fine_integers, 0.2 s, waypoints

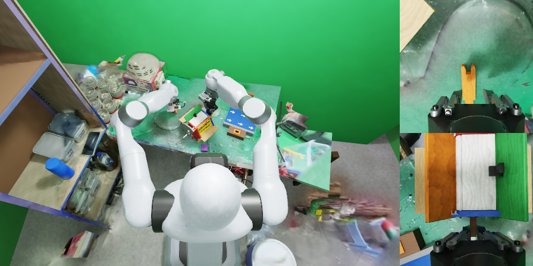R 620 -51 96, -7 7 -99, 71 70 0, 12. L 729 176 57, 38 3 -92, -4 100 1, 40. Camera -128 30 1247, 48 -2 -88, -2 -100 1
61972,-5147,9587,-11776,-28110,-557,1179,72886,17641,5725,-570,27480,257,4005

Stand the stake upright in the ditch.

61962,-5147,9594,-11776,-28110,-554,0,72771,17282,4928,-593,27580,105,4141
